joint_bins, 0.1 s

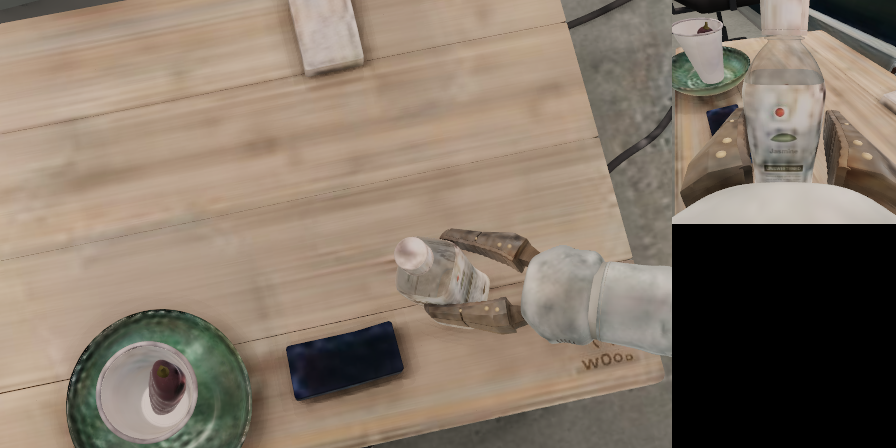R joints -70 75 81 83 0 52 -88, 434 -175 145, 44 83 -34, 89 -45 5, 69. Camera 243 -11 1242, 24 -6 -97, -25 -97 0

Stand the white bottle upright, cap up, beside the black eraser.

126 131 129 126 130 132 125 69
